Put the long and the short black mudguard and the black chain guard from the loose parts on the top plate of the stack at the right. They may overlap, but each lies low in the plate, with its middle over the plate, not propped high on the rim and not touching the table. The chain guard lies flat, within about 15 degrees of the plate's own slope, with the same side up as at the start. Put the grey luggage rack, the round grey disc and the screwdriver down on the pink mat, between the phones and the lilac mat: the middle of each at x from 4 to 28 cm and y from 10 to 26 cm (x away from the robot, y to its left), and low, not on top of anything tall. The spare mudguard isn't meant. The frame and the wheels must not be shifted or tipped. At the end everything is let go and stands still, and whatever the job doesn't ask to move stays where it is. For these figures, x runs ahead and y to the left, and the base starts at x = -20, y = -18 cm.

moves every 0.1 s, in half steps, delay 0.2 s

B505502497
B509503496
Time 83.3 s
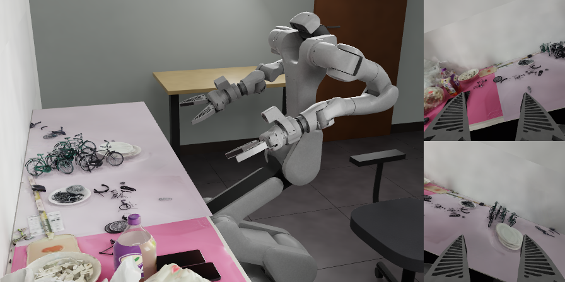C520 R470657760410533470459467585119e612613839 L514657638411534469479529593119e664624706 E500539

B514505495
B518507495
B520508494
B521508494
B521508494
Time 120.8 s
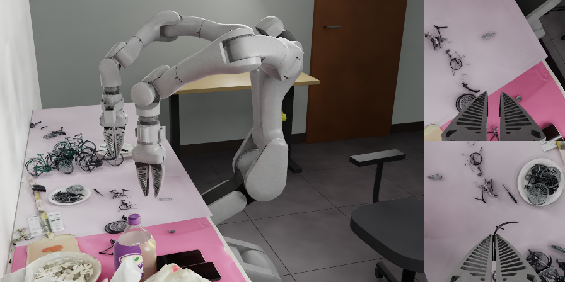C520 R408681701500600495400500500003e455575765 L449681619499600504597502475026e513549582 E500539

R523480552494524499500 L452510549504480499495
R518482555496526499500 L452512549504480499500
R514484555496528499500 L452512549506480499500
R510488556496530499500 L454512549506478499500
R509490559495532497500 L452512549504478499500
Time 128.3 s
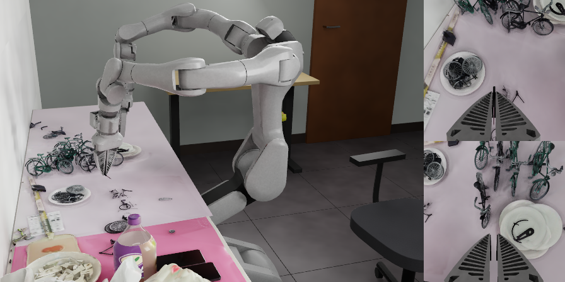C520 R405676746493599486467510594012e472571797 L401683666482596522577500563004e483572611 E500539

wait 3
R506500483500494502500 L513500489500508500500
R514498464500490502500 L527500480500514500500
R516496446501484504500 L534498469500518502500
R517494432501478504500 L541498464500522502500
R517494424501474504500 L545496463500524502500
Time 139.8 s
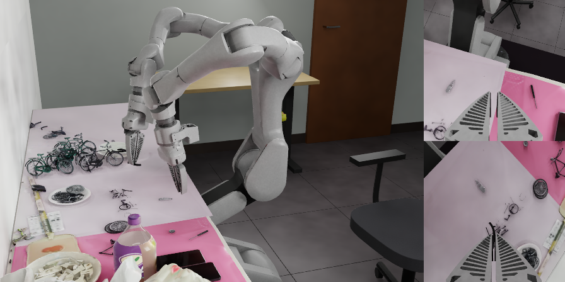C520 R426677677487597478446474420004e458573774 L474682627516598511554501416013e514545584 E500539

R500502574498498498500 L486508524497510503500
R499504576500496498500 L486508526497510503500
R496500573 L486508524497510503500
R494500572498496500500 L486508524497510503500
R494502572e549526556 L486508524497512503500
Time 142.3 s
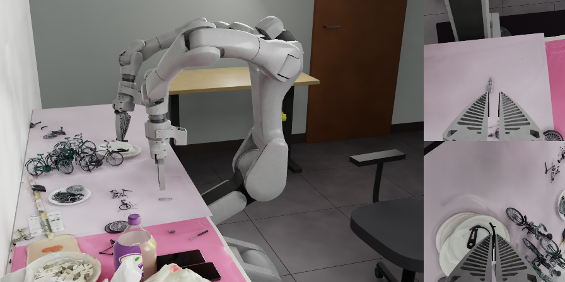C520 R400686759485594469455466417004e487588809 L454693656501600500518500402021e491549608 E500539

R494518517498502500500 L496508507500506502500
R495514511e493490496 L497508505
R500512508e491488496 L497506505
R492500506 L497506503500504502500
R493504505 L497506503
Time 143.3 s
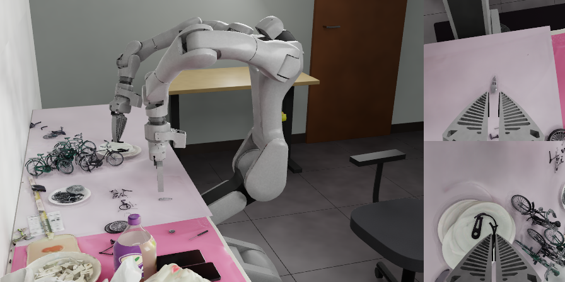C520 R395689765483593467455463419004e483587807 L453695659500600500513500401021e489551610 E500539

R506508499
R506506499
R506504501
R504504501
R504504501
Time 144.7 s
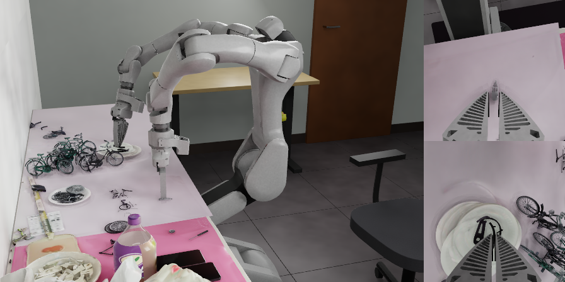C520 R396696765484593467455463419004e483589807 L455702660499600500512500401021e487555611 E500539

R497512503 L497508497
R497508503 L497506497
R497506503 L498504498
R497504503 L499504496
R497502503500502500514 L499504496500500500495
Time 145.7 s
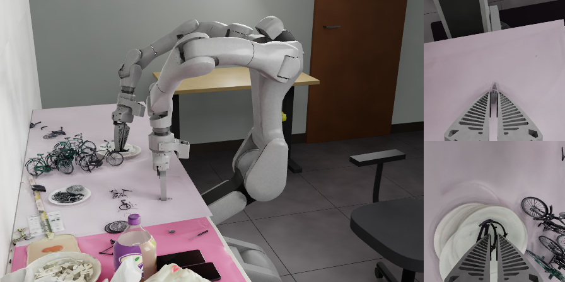C520 R397700765485593467454464419012e482589806 L455705660499600500512501401013e486557611 E500539

L502500498500500498495
L504500499498500498505
R498490500 L504490499
R500480500 L504480499
R500458498 L501458496
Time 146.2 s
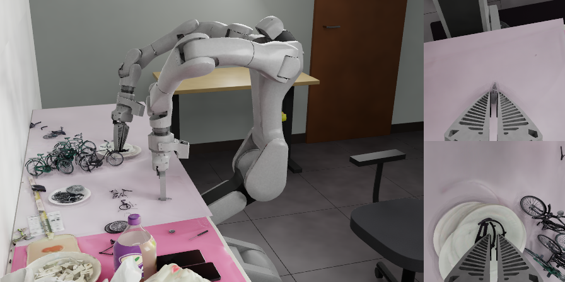C520 R397699765484593467454464419012e482588806 L455705660499600500511500401013e487557610 E500539

R503442497 L502440492
R501430494498500500510 L503428476
R501424494498500500510 L505422460e546458451
R501430494500498500516 L509428441e555466437
R501438494500498500512 L514438431
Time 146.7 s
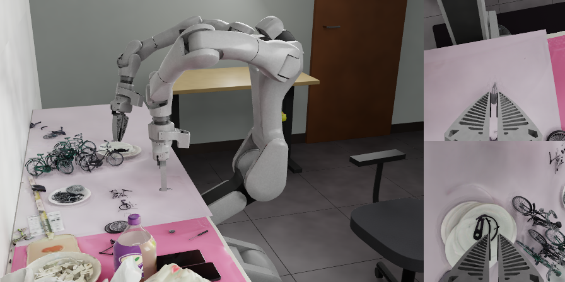C520 R396687766484593468454464419018e484585807 L456693657499600500511500401013e491550607 E500539

R501464494498498500506 L507464452
R501488496 L498484481
R502498498 L499496494
R503500497 L499498496
R503500497 L499500496
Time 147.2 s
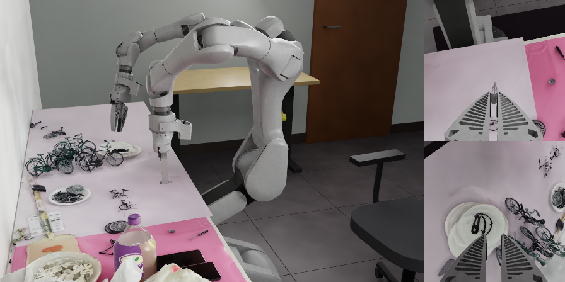C520 R396677766484593468454464419031e485583808 L458683648500600501512501401013e500545597 E500539

R505500497 L499500496
R503500497 L499500496
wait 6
L498500481
L496500462
L494498447
L493498441
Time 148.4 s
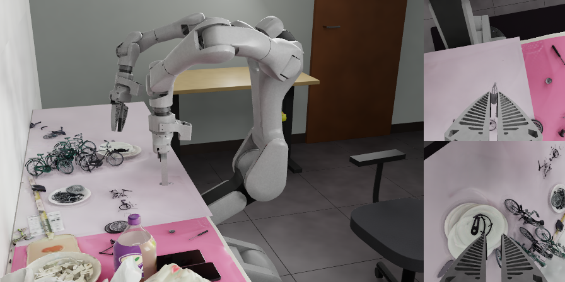C520 R397677765485593467455464419031e485582808 L458683644500600499511499401013e501545596 E500539

L492500435
L492500435e532518458
L494502437e530522460
L499508434
L499512434
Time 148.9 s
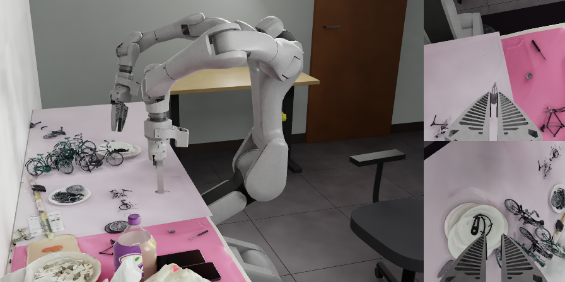C520 R397677765485593467455464419031e485582808 L456683629499600499511499401013e506547589 E500539

L496514436
L496518438
L498522438502496498500
L499528440
L499532440e511534478
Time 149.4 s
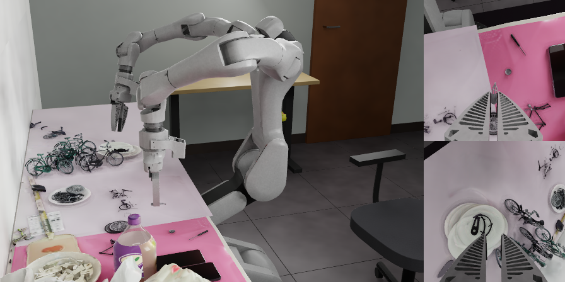C520 R397677765485593467455464419031e485582808 L455686610499600499511499401013e511552582 E500539

L500534453e508534481
L506538463
L505548477
L504558484
L503550497
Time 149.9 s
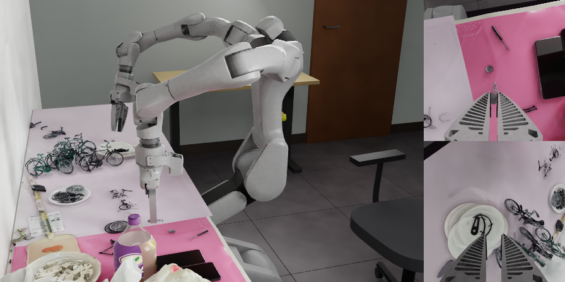C520 R397677765485593467455464419031e485582808 L454694596499600499512499401013e512558579 E500539

L499536504
L496522507
L496516507
L495510505
L495508505
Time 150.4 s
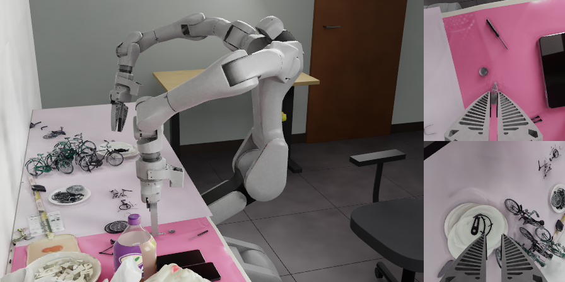C520 R397677765485593467455464419031e485582808 L455702595500600499512499401013e510563579 E500539

L495506505
L495504505
L495502505502498502514
L495502505502498502510
L495502505502500502506
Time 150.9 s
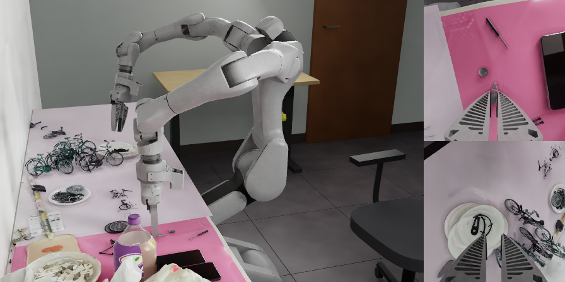C520 R397677765485593467455464419031e485582808 L455704595500600499512499401015e510564579 E500539

L497500505
L499500504
hold
L500490502
L500480502
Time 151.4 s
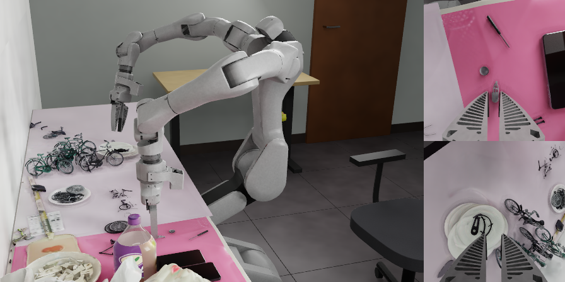C520 R397677765485593467455464419031e485582808 L454704595499600500512500401023e510564579 E500539

L500458502
L504440501
L502428498500500498510
L502424498500500500510
L499430496500500500516e524476493
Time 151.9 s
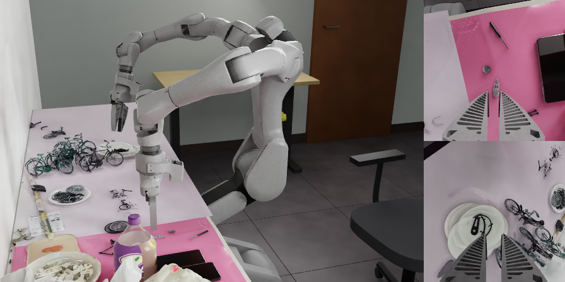C520 R397677765485593467455464419031e485582808 L454695596499600500513501401024e513560578 E500539

L500436498500502500511
L505466497500502500506
L502486498
L506498499
L504498499
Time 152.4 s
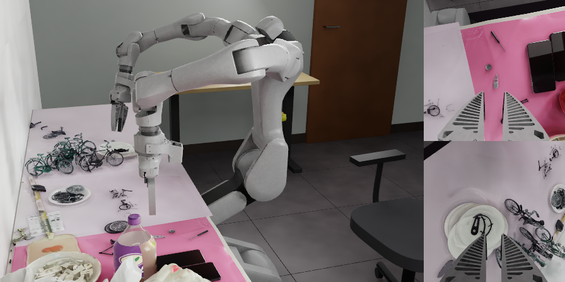C520 R397677765485593467455464419031e485582808 L453682595498600501513501401041e517555577 E500539

L504498499
L505498497
L504500499
L502500498
hold
hold
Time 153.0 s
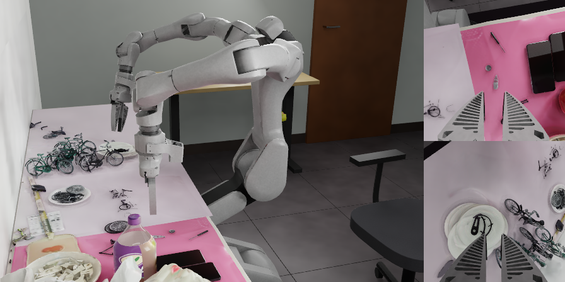C520 R397677765485593467455464419031e485582808 L454682595499600501512501401041e517555577 E500539

hold
hold
hold
hold
hold
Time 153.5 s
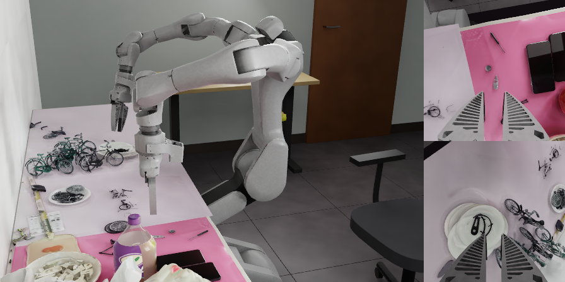C520 R397677765485593467455464419031e485582808 L454682595499600501512501401041e517555577 E500539

hold
hold
hold
hold
hold
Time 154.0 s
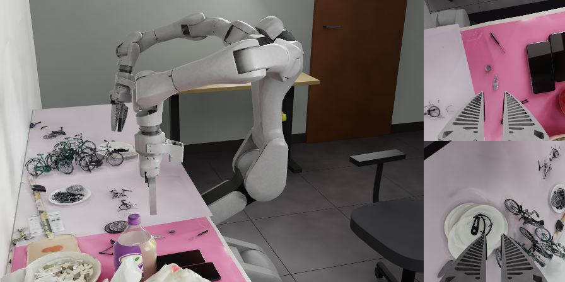C520 R397677765485593467455464419031e485582808 L454682595499600501512501401041e517555577 E500539

done
